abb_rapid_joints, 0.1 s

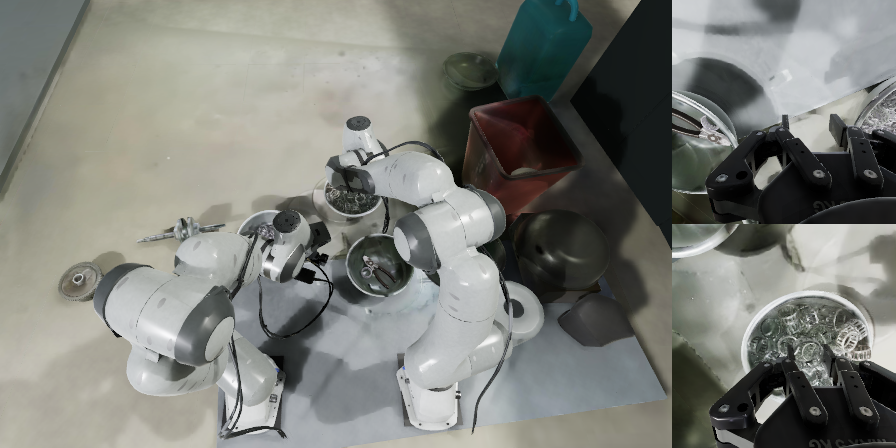R joints 17 22 2 -110 -3 133 41, 598 -62 140, 4 -1 -100, 33 94 0, 35. L joints -38 -14 13 -167 0 162 -2, 341 90 107, 13 -12 -99, 37 93 -6, 50. Camera -157 24 1217, 50 -1 -87, -2 -100 0
T_ROB_R: MoveAbsJ [17.4,21.5,2.2,-110.0,-2.7,133.0,41.4], vmax, fine, tool0;
T_ROB_R: g_MoveTo 35.3;
T_ROB_L: MoveAbsJ [-38.1,-14.2,13.3,-167.2,-0.3,162.4,-2.1], vmax, fine, tool0;
T_ROB_L: g_MoveTo 50.3;

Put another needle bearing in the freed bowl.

T_ROB_R: MoveAbsJ [17.4,21.2,2.2,-109.9,-2.6,132.4,41.3], vmax, fine, tool0;
T_ROB_R: g_MoveTo 0.0;
T_ROB_L: MoveAbsJ [-38.8,-12.4,19.3,-164.9,-1.4,161.3,10.8], vmax, fine, tool0;
T_ROB_L: g_MoveTo 49.5;
